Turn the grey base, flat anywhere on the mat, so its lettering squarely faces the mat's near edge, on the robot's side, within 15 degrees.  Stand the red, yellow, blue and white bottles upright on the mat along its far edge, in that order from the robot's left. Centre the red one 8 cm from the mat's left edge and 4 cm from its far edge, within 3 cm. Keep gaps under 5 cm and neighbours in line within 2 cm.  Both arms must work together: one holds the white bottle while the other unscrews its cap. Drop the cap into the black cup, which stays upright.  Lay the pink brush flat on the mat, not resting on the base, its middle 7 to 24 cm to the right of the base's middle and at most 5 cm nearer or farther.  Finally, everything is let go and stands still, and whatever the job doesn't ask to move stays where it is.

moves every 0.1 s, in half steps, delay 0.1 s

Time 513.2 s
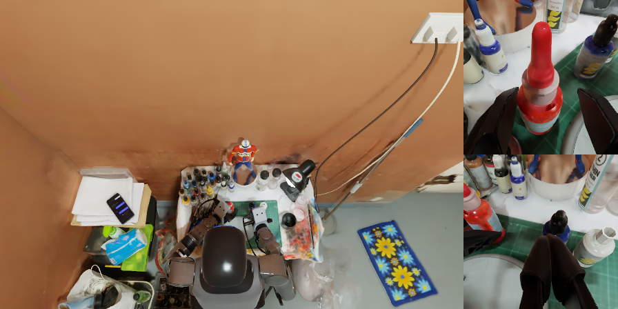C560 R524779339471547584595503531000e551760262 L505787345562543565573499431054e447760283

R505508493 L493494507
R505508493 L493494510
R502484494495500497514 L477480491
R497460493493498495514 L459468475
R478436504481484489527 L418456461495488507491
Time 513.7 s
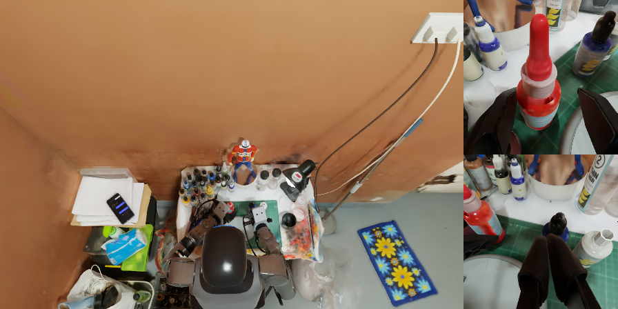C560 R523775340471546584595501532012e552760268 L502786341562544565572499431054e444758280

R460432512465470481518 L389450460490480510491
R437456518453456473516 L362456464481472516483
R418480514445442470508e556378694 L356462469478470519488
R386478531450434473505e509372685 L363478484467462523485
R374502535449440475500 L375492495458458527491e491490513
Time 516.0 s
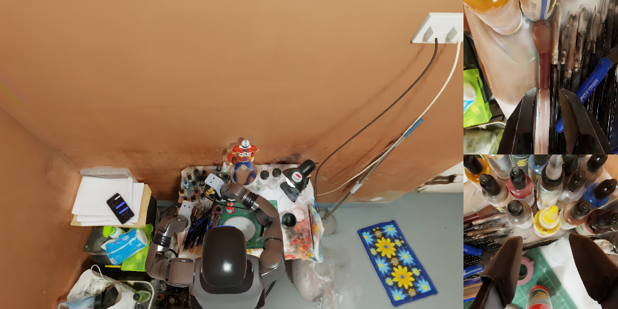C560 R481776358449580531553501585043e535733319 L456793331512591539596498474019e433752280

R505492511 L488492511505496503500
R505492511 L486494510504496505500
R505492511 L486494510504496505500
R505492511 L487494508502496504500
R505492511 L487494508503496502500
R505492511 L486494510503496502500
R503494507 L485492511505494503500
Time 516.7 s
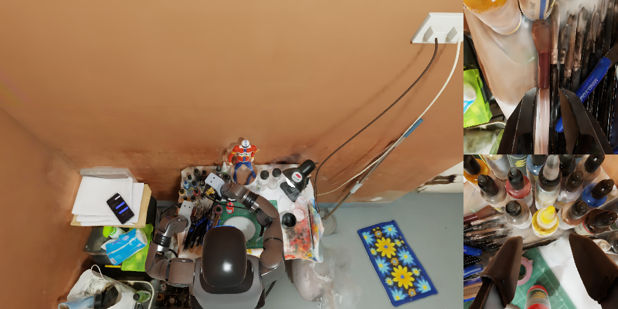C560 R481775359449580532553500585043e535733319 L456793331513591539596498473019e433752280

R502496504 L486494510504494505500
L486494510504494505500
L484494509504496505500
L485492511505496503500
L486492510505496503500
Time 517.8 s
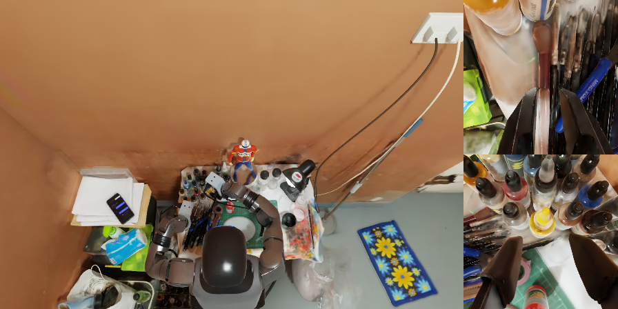C560 R481775359449580532554500584043e535733319 L456793331513591539596498473019e433752280

L486494510504494505500
L487494508502496504500
L486492510503496502500
L485492511505496503500
L485492511505494503500
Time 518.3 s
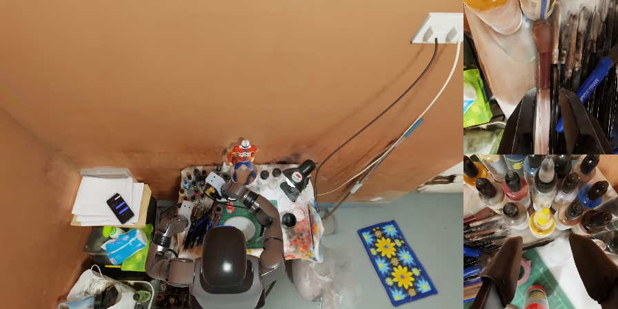C560 R481775359449580532554500584043e535733319 L456793331512591539596498473019e433752280

L485492511505494503500
L486494510504494505500
L486494510505496503500
L486492510503496502500
L486492510505496503500
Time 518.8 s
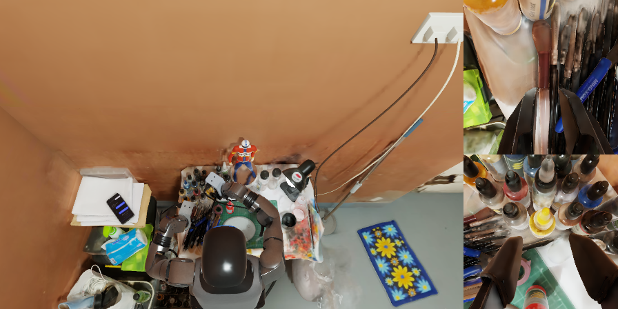C560 R481775359449580532554500584043e535733319 L456793331512591539596498474019e433752280

L487494508502496504500
L486494510504494505500
R495510504 L486498510502496504500
R489520505 L487502513505496503500
R485528507 L485506514505496503500
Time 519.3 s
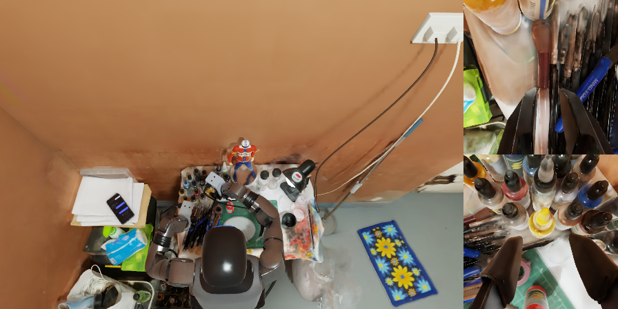C560 R481776360449580533554500584043e534733319 L456793331513591539596498473019e433752280

R484530506 L485508514505496503500
R488530507 L483510510502496504500e486486503
R491528506 L483508510504496505500e486484503
R495518504 L486504510502496504500
R497510501 L492496512504496501500
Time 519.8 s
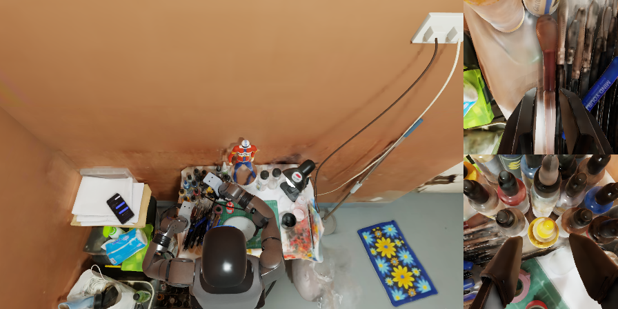C560 R478781362449579533555500584043e531734319 L456796331512591539596499473019e432751280

R499506497 L489494512503496502500
R498504496 L488492514505494503500
R498504496 L488494511503496502500
R496504495 L488492511503496502500
R498504496 L485492511505496503500
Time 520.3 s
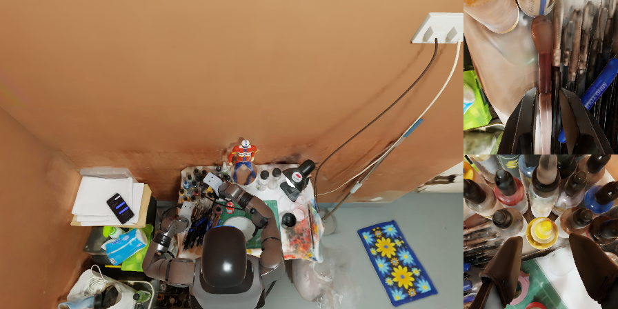C560 R478781362449579533555500584043e530734319 L456797331512591539596499473019e432751280

R498504496 L487492513505494503500
R496504495 L487492513505494503500
R498504496 L485492511505494503500
R498504496 L486492510503496502500
R498504496 L485492511505496503500
R498504496 L485492511505496503500
R498504496 L485492511505494503500
R498504496 L486492510505494503500
R498504496 L485492511505494503500
R498504496 L488492511505496503500
R498504496 L487492513505496503500
R498504496 L487492513505496503500
R498504496 L485492511505496503500
R498504496 L485492511505494503500
R498504496 L485492511505494503500
L485492511505494503500
L486492510505496503500
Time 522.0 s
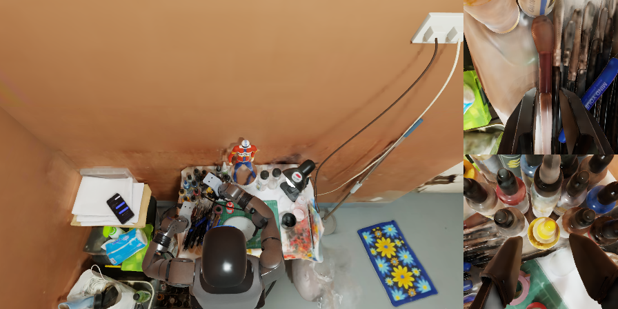C560 R478781361449580533554500584043e530734319 L456796332513591539596498473019e432750280

L485492511505496503500
L485492511504496505500
R496504502 L477494516505492506500
R492508504 L472496520509488508500
R493510507 L475504519509488508500
R495508511 L477508516507490507500
R495508511 L479514513504494505500
R495508511 L483516510504494505500
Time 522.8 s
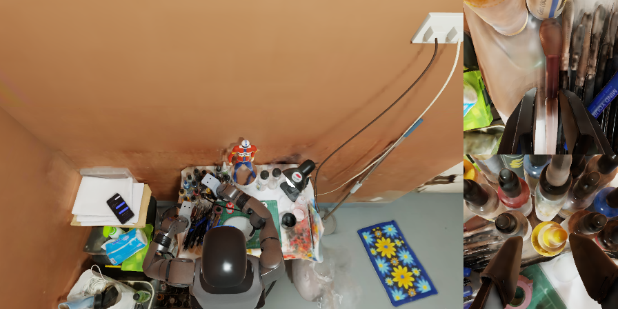C560 R476784362449580532554501584043e528734318 L455798333510590542597501476019e432751280

R497504508 L485510507502496504500
R500500507 L485502507502496504500
R502498504503500499460 L483502500499496504481
R502498504503500499460 L483502500499496504481
R501498503503500499468 L483502500499496504492
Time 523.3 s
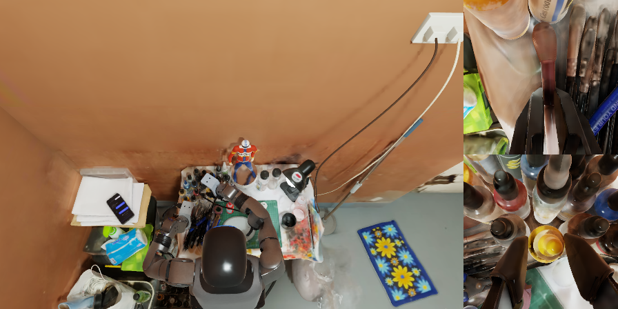C560 R475784362448579532554501584033e526734318 L455799334510590543597501476007e432751280

R501498503501500498468 L483502500499496504494
R501498503501500498468 L483502500499496504494
L483502500499496504494
R502498504 L483502500498496506494
R502498504 L483502500498496506494
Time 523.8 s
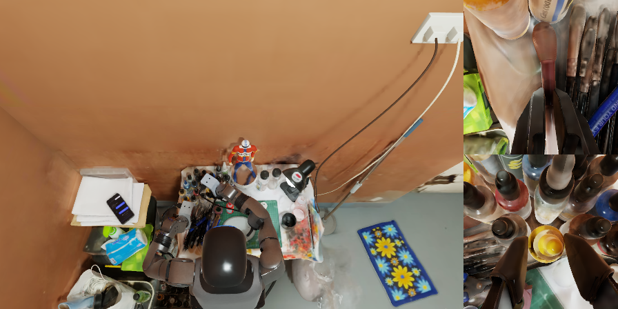C560 R475784362449579532554500584033e527734318 L455799334510590543597500476007e432751280

R506478502 L483498500499496504494
R512460501 L486494500499496504494
R512442496 L483490500501496506494
R508432491 L484486501501496506494
R507442490 L485484504502494504494
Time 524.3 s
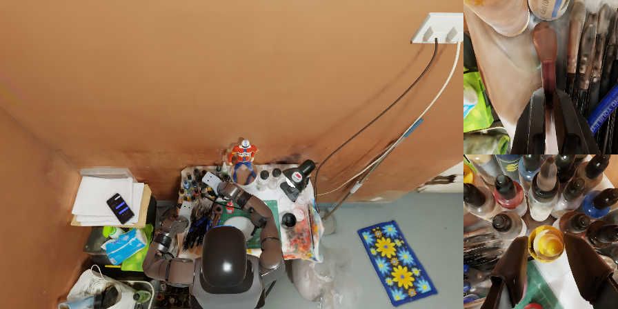C560 R478777362450580534554498584033e529732319 L455799333510591541597501475007e432751280

R506452492 L484484509503494502494
R501470496 L485486511503494502494
R500480500 L486490510503496502494
R499490502 L485490511505496503494
R501490503 L484490513505496503494
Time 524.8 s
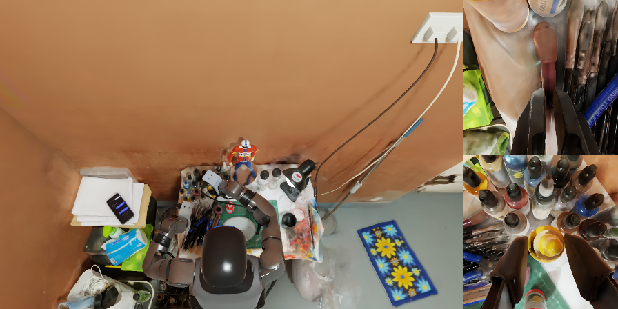C560 R479772361450580533553499585033e532730320 L455798332510591540597501475007e432751280

R499490504 L484490513507494505494
R499490504 L484490513507494505494
R498492503 L487490513505494503494
R499492502 L487490513505496503494
R499492502 L485490511505496503494
R499492502 L485490511505496503494
R499494502 L484490513505494503494
R499494502 L485492511505494503494
R501492503 L485492511505494503494
R501492503 L487490513505496503494
R499494502 L487490513505496503494
R499494502 L487492513505496503494
R499494502 L487492513505496503494
R499494502 L485490511505494503494
R499494502 L487490513505494503494
R499494502 L485490511505494503494
R499494502 L487492513505496503494
R499494502 L487490513505496503494
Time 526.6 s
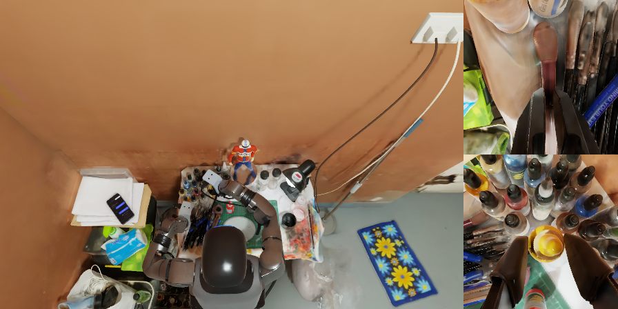C560 R479772361449580533553499585033e532730320 L455798333510591541597501476007e432751280

R501496503 L485492511505496503494
L485492511505496503494
L485492511505496503494
L485492511504496505494
L485492511504494505494
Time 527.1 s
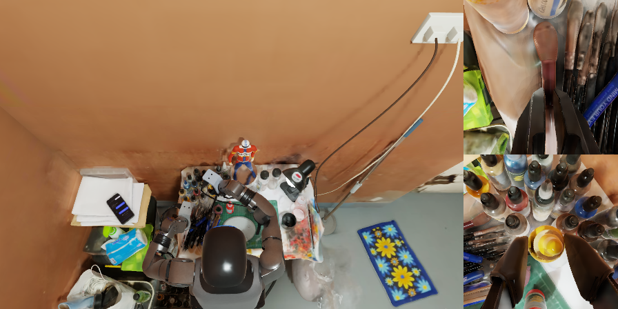C560 R479771361449580533554499584033e532730320 L455798333510591541597500475007e432751280

L483492510504494505494
L485492511505494503494
L485490511505496503494
L485490511505496503494
R526494498 L484492513505496503494
R551488493 L484492513505494503494
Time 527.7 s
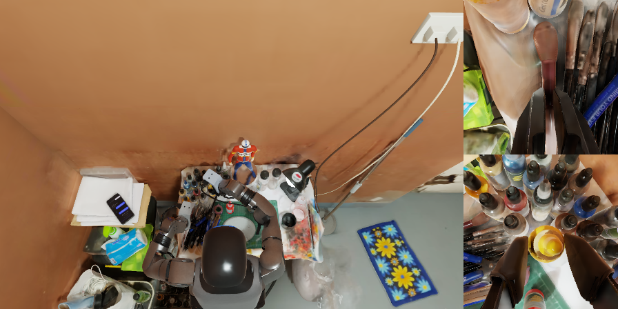C560 R480771362449579533554499584033e536730320 L455798333510591541597501475007e432751280

R591480484 L484492513505494503494
R610474474 L485492511504494505494
R615484448499500502490 L485492511504494505494
R601498424498500503490 L485492511505496503494
R570518415498502503490 L485490511505496503494
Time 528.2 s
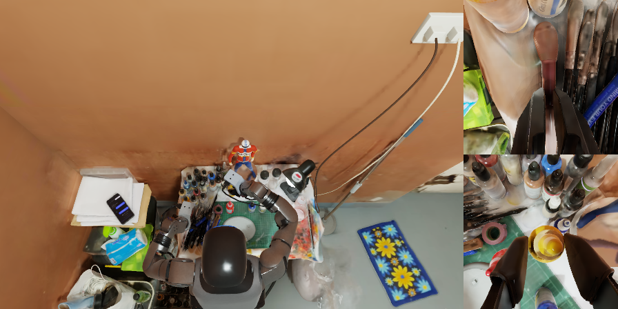C560 R505769355452581534557499582033e554731314 L455798332509591541597501476007e432751280

R553526427 L484490513505496503494
R518540452501500506490 L485492511505496503494
R508546481 L485492511505494503494
R496548499 L485492511505494503494
R502556501 L485492511505494503494
